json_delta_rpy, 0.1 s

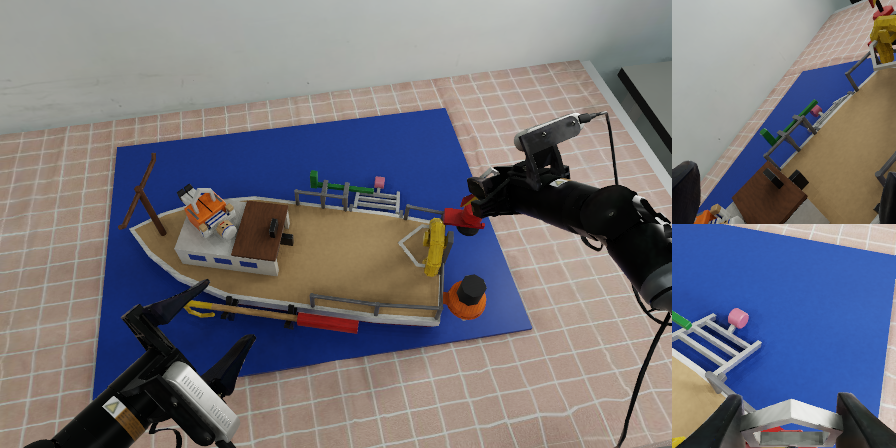R 399 -275 211, 75 21 -62, 26 -97 0, 37. L 249 112 242, 68 -71 -20, -66 -46 -60, 77. Camera 14 24 779, 53 -10 -84, -19 -98 0

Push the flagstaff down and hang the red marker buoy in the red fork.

{"right": {"position": {"x": -0.4, "y": -0.2, "z": -4.1}, "grip": 0.00}, "left": {"grip": 0.77}}
